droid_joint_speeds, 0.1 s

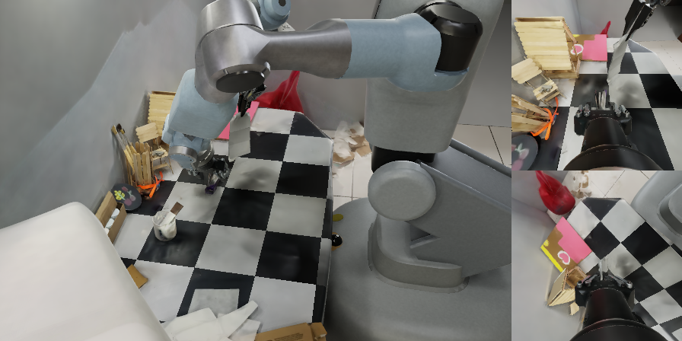R joints -111 -71 74 119 -31 35 -40, 396 -91 153, 24 -10 -97, -70 67 -24, 8. L joints 139 61 -68 -89 -72 1 23, 451 17 15, 0 -57 -82, -100 0 0, 52. Camera 152 1050 817, 14 -80 -59, -98 -18 0

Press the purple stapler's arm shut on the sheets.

[0.12, -0.09, -0.22, -0.01, -0.90, 0.11, 0.73, 0.98, 0.00, 0.00, 0.00, 0.00, 0.00, 0.00, 0.00, 0.50]
